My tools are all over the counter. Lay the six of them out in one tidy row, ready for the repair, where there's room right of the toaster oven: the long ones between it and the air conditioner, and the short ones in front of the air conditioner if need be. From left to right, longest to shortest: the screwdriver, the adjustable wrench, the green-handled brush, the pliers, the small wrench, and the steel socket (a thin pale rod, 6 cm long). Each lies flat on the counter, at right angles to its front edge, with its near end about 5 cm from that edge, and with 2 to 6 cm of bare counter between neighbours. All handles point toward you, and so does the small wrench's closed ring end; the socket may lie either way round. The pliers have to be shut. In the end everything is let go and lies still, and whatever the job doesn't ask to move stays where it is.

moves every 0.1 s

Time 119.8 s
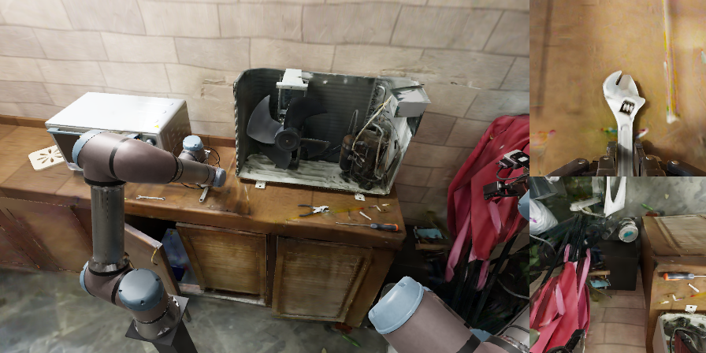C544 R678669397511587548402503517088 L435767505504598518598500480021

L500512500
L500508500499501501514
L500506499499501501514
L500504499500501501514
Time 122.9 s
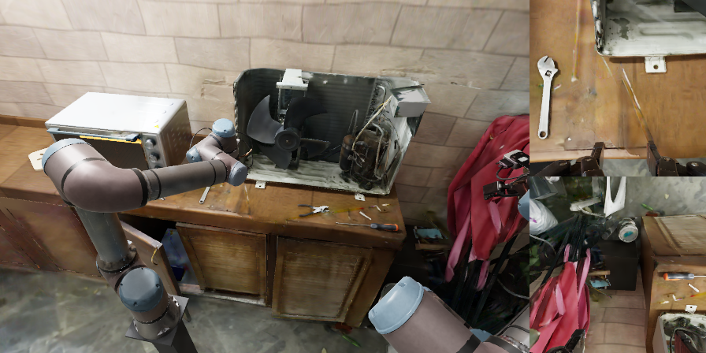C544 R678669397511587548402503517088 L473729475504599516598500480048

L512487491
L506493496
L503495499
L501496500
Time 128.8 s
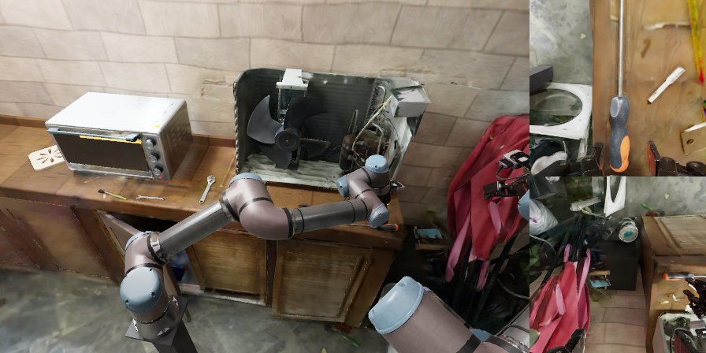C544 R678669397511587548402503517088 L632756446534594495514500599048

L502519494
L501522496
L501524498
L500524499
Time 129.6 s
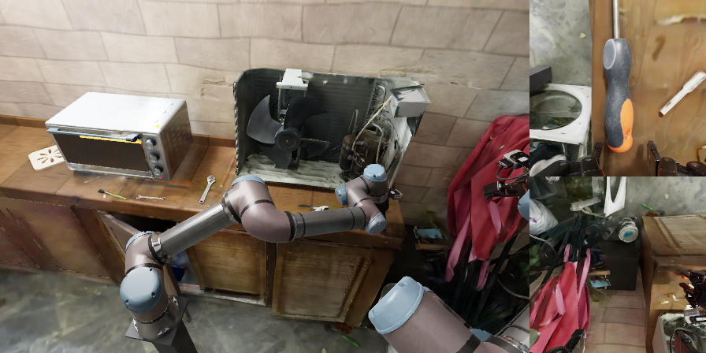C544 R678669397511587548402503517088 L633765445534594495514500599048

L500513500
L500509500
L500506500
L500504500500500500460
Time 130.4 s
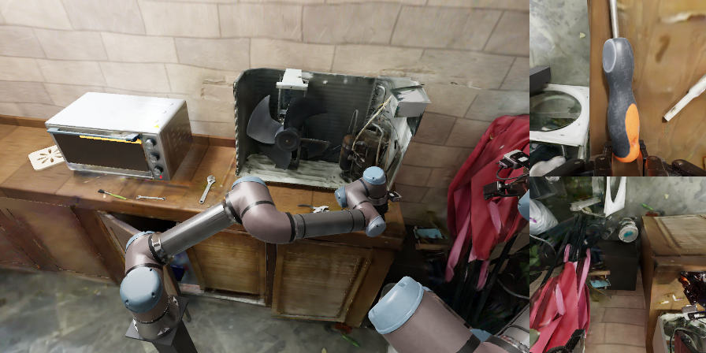C544 R678669397511587548402503517088 L633769445534594495514500599028

L499500500500500500473
L499500500500500500473
L499500500500500500473
hold
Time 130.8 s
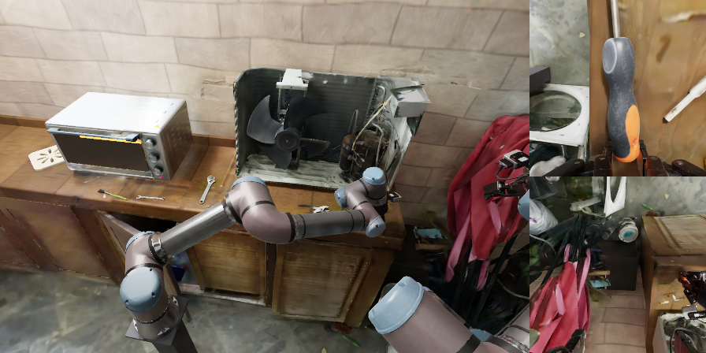C544 R678669397511587548402503517088 L633769445534594495514500599028

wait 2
L499498500
L499490500
L499482500
L484466502
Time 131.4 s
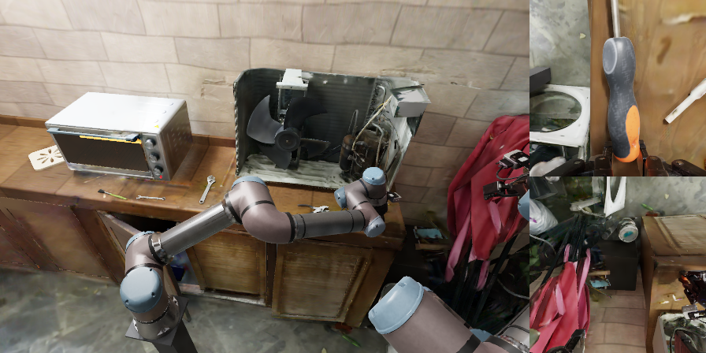C544 R678669397511587548402503517088 L633769444533594495514500599028

L470451503
L452441505
L439438507
L449450505
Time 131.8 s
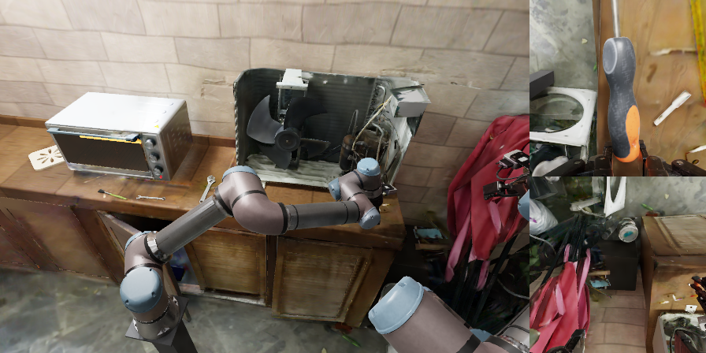C544 R678669397511587548402503517088 L623757446533594495514500599028

L444451505
L440451505
L433447506
L427443507
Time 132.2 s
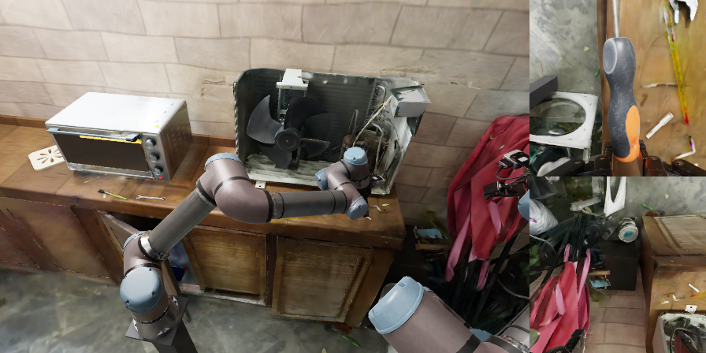C544 R678669397511587548402503517088 L609746447533594495514500599028

L443455505
L441454505
L439453505
L432449506
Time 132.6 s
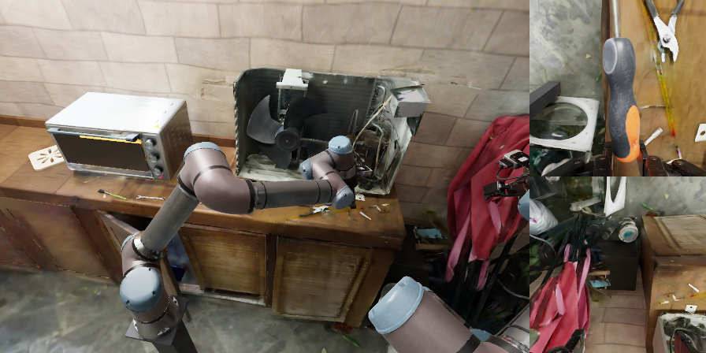C544 R678669397511587548402503517088 L596737449533594495514500599028

L426445506
L441457505
L439456505
L437455505
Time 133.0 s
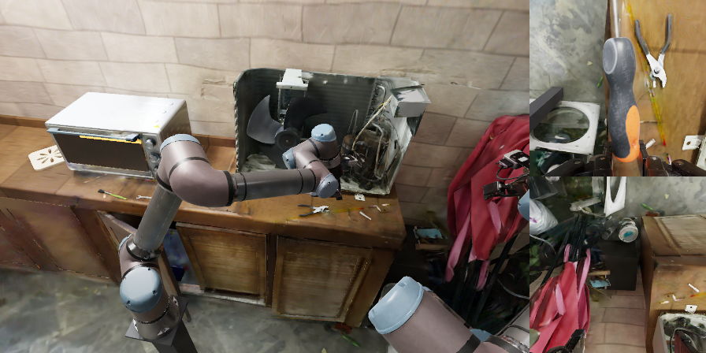C544 R678669397511587548402503517088 L579724451534594495514500599028

L431451505
L425447506
L441458504
L439457504
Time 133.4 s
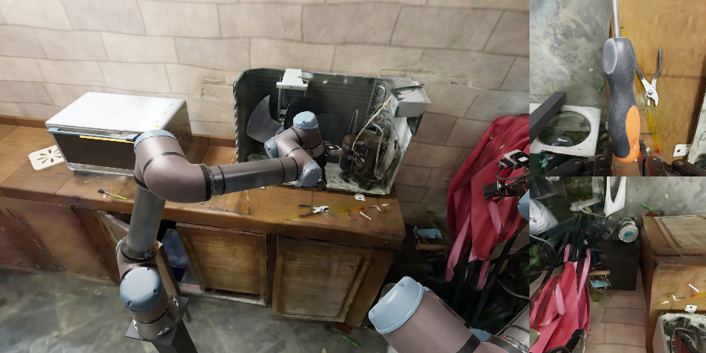C544 R678669397511587548402503517088 L563714453534594495514500599028

L438456504
L440457504
L443459504
L458470503
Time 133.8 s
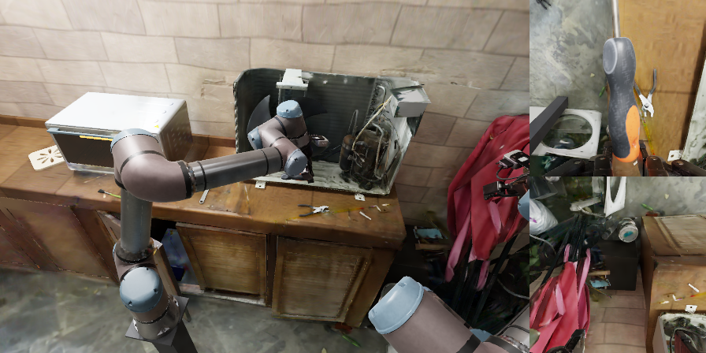C544 R678669397511587548402503517088 L549704454534594495514500599028

L472479502
L484487501
L491492501
L495495500
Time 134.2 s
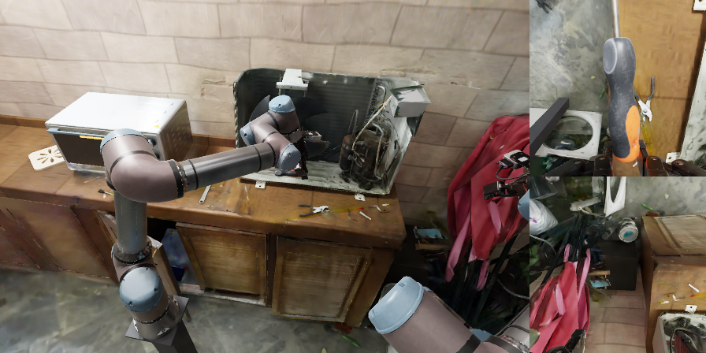C544 R678669397511587548402503517088 L544701455534594495514500599028

L497496500
L498497500
L499497500
hold
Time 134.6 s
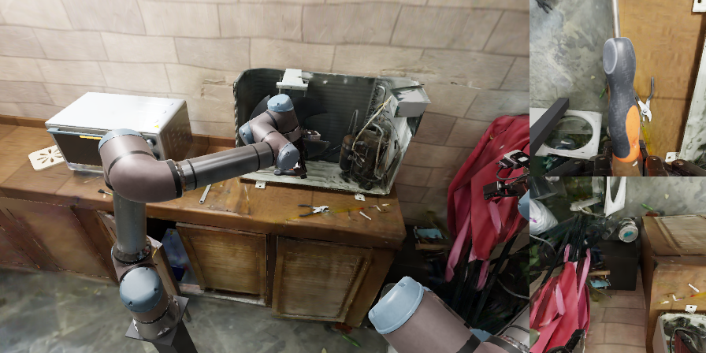C544 R678669397511587548402503517088 L543700455534594495514500599028

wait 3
L500501501
L497503504501502501490
L493506508501503501490
L487511514502506502490
L480516519503508503490
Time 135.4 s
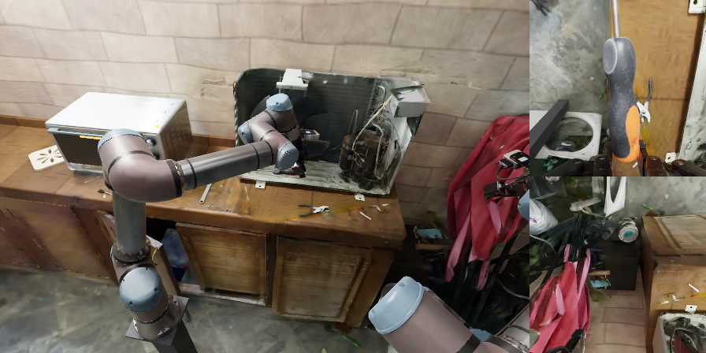C544 R678669397511587548402503517088 L542700457533594495516499599028

L473520524504510504490
L465524529504513505490
L458529533505515506490
L451532536505517507490
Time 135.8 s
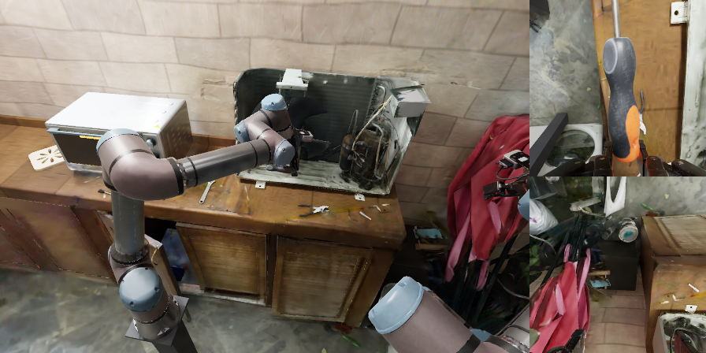C544 R678669397511587548402503517088 L536704462531595496524496597028

L445535538505519508490
L439538540504521508490
L433540540504523508490
L428542540503525508490
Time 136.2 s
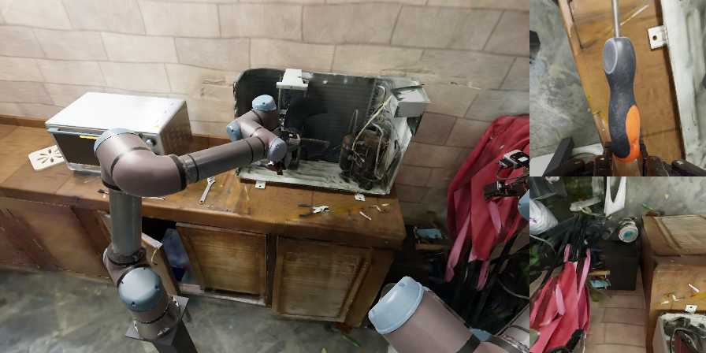C544 R678669397511587548402503517088 L521713474523597496543494590028

L422543539502526508490
L418544538501528508490
L414545535500529508490
L410545532499530508490
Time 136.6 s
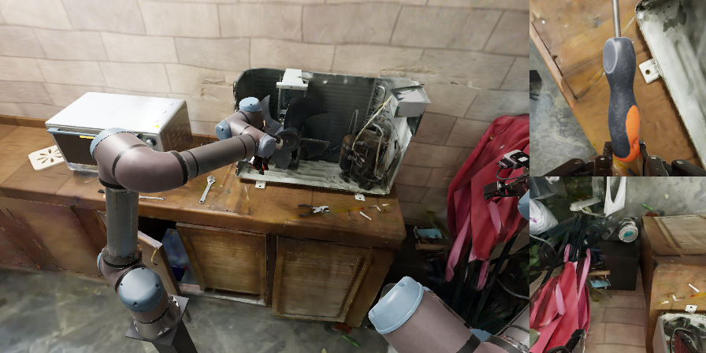C544 R678669397511587548402503517088 L505722483517598493560495580028

L407545529498530507490
L405545525497531507490
L404545521496531506490
L403544516495531505490
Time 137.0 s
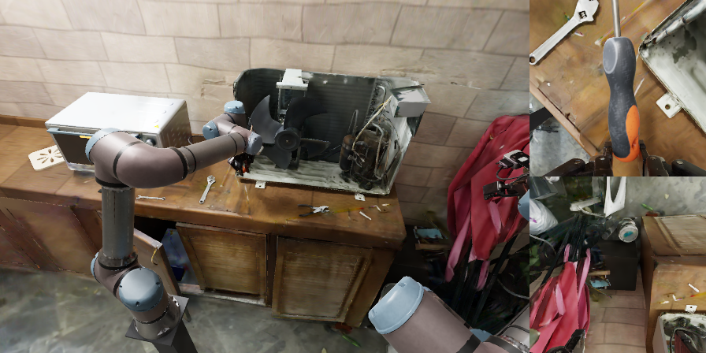C544 R678669397511587548402503517088 L480733491508599489580500560028

L404543512494531503490
L405541508493530502490
L407539504492530501490
L409538500492529500490
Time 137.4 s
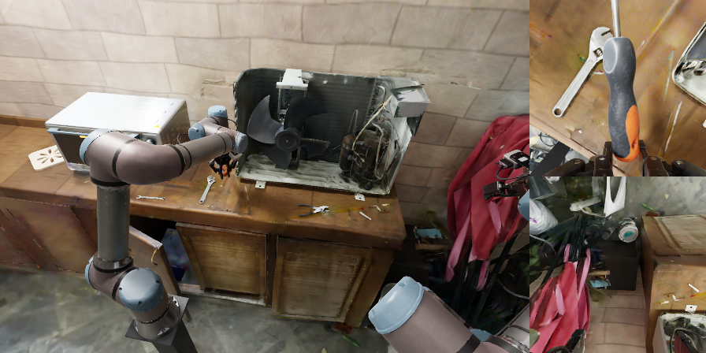C544 R678669397511587548402503517088 L458742495502598482593505537028

L413536496491528499490
L417534493491527498490
L422531490491525498490
L427529489492524497490
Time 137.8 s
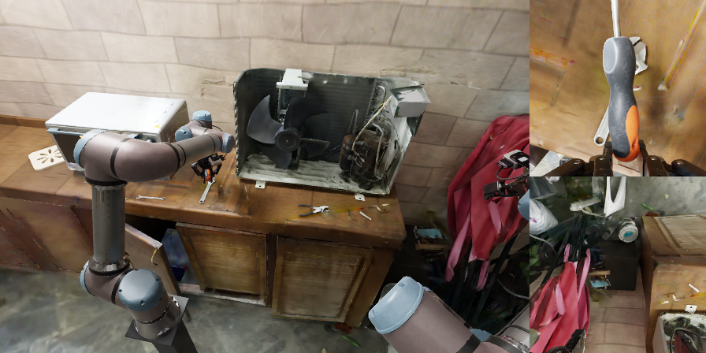C544 R678669397511587548402503517088 L437750495498597476599506515028

L433527487492522497490
L439524487492520496490
L446522487493517496490
L454519487493515496490
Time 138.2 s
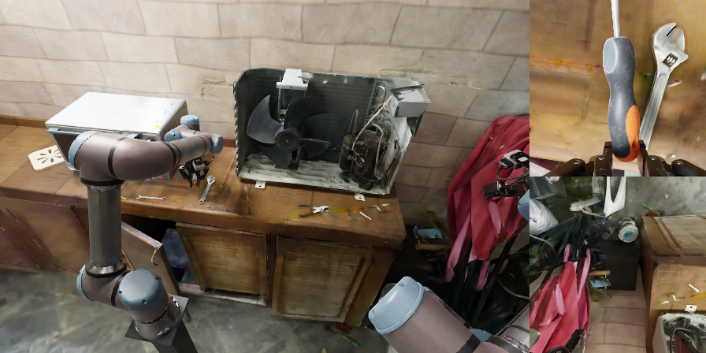C544 R678669397511587548402503517088 L422755493496595470600503498028

L461516488494513497490
L470513490495510497490
L478510492497507498490
L486507495498504499490
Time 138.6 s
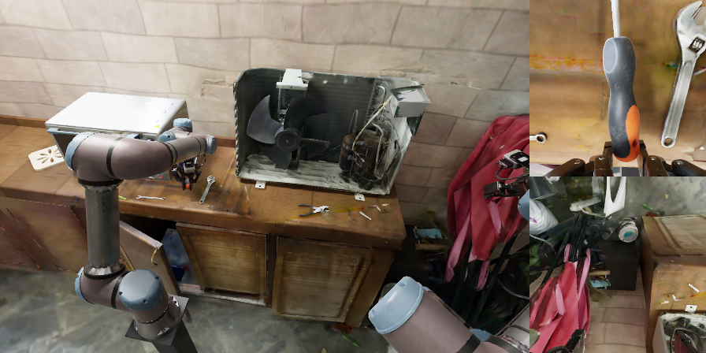C544 R678669397511587548402503517088 L415758491496594467599500488028

L492505496
L495504498
L497504498
L498503499
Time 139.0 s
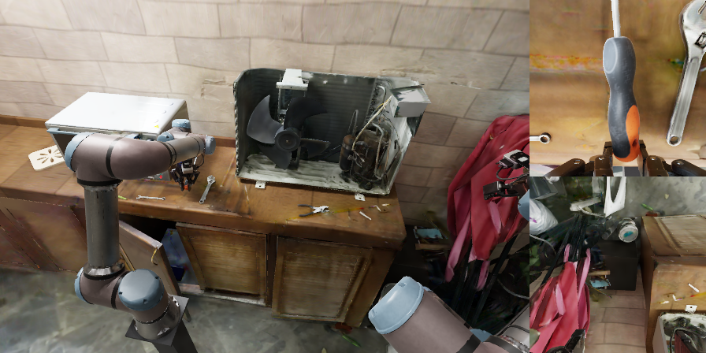C544 R678669397511587548402503517088 L413759490496594466599500487028

L499503499
L500502499
hold
hold
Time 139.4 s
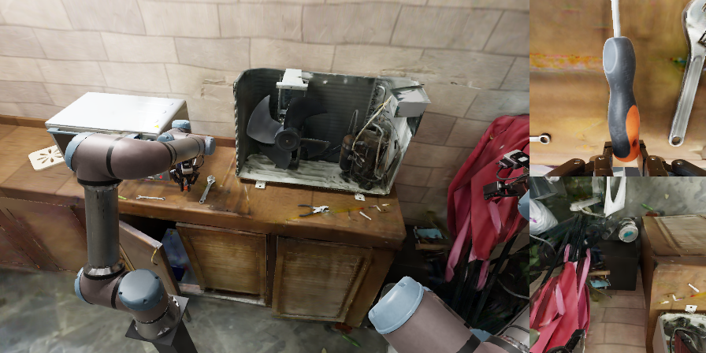C544 R678669397511587548402503517088 L413759490496594466599500487028

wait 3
L501501506
L502503511
L502505516
L503506519
L502507520
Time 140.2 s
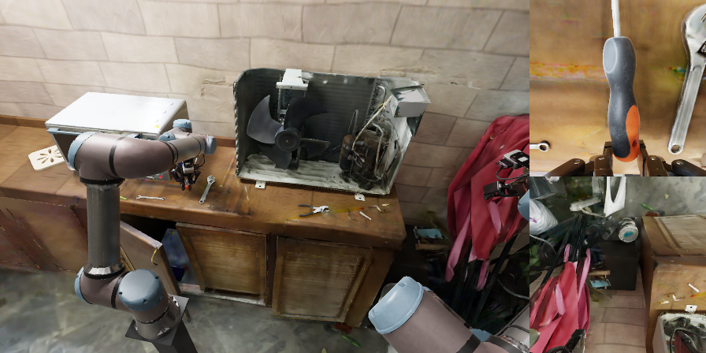C544 R678669397511587548402503517088 L413760493496594466599500487028

L502508521
L502510520
L502512519
L501514515
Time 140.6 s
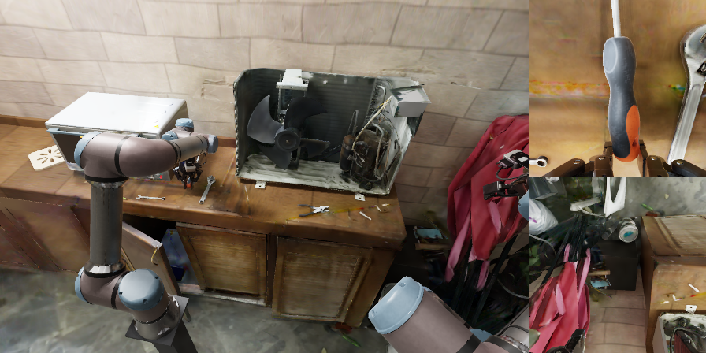C544 R678669397511587548402503517088 L415763498496594466599500487028

L500516511
L500516507
L499514504
L499512502
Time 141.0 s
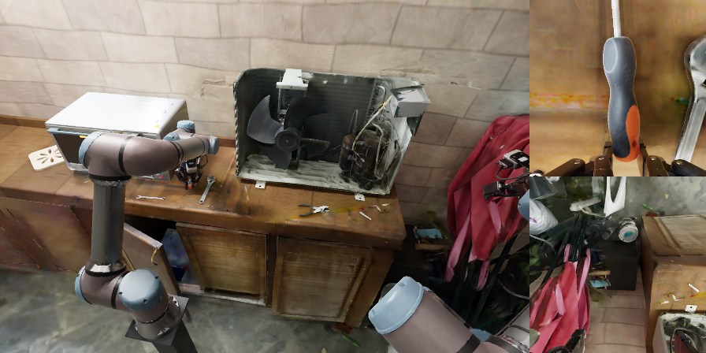C544 R678669397511587548402503517088 L415767500496594466599500487028

L499510501
L499507500500500500515
L499504500500500500515
L499502500500500500514
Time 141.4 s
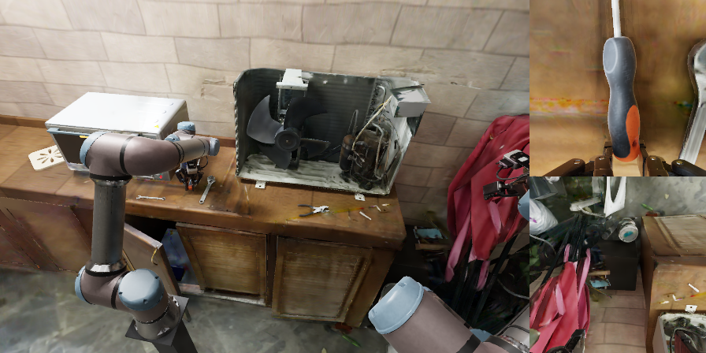C544 R678669397511587548402503517088 L415768500496594466599500487031

L499501500500500500515
L499501500500500500508
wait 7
L500491500
L500481500
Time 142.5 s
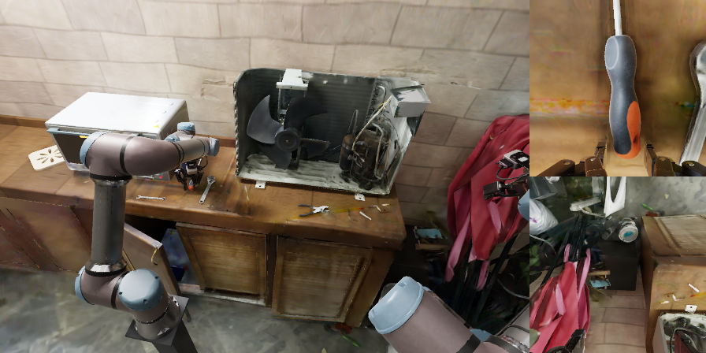C544 R678669397511587548402503517088 L415769500496594466599500487042

L499463492503493500500
L499445485508486500500
L497438469511479500486
L495436454513474500486
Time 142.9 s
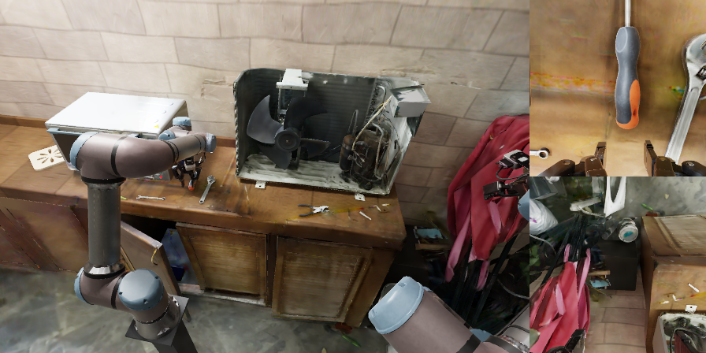C544 R678669397511587548402503517088 L414758496498595470600501497042

L494438442514472501486
L493440435515470502490
L492443430515470503500
L494457446512477502500
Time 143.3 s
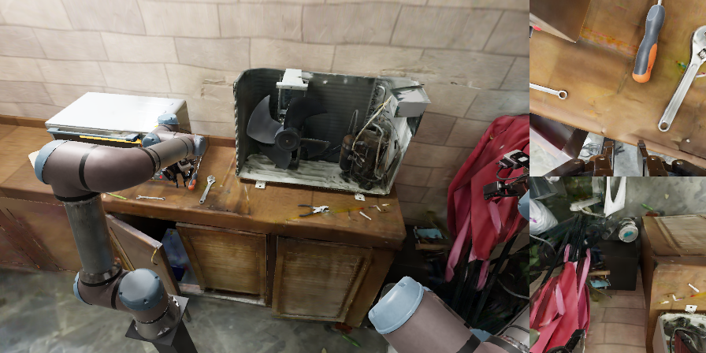C544 R678669397511587548402503517088 L412743482503598482598501521028

L494458444511477503500
L495462448511476504500
L494462448512474505500
L496471460510479504500
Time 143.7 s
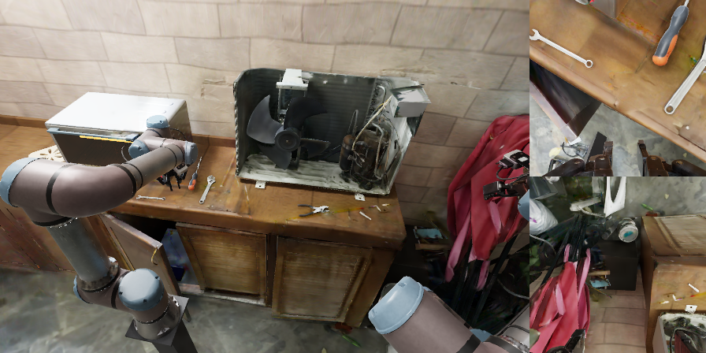C544 R678669397511587548402503517088 L410735471503600491593501537028

L497481473507486503500
L499489485504492502500
L500494493502496501500
L500497497
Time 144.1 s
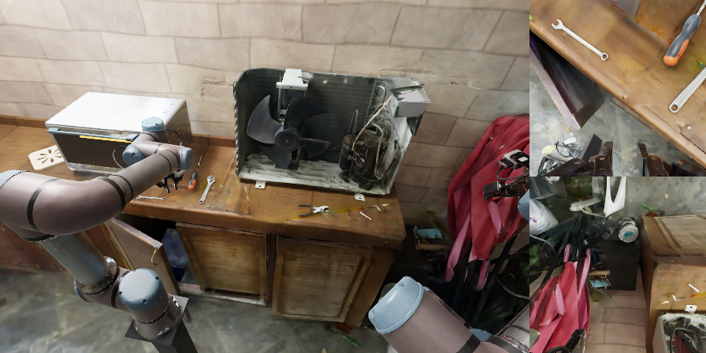C544 R678669397511587548402503517088 L409730464501600497588501548028

L500498498
hold
hold
hold
